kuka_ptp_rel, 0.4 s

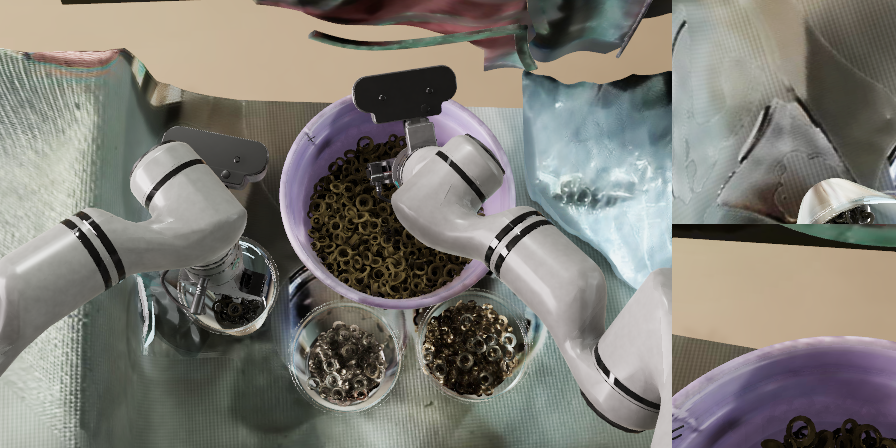R joints 65 120 -115 -31 -148 -51 213, 493 -80 66, 40 5 -91, 14 -99 1, 32. L joints -62 -101 137 61 114 75 -218, 346 121 90, 0 0 -100, -25 -97 0, 15. Camera 113 12 1063, 30 -1 -95, -4 -100 0

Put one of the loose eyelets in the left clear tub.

R: PTP_REL {A1 0.85, A2 0.92, A3 0.43, A4 3.35, A5 0.50, A6 2.42, A7 -0.68}
R: GRIP(18.5)
L: PTP_REL {A1 -0.11, A2 -0.80, A3 -0.07, A4 -2.16, A5 -0.30, A6 -0.61, A7 1.83}
L: GRIP(30.2)
